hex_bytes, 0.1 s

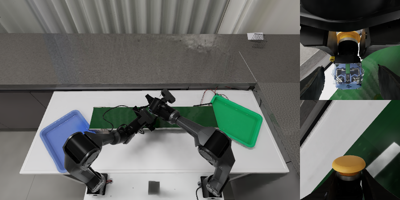R 32 737 463, 2 84 54, 66 39 -64, 29. L 6 749 439, 60 25 76, 65 40 -65, 67. Camera 907, -1 82 57, 100 1 0

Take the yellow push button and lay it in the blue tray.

800800800800800800FFF7FF7F8801800800800C0A
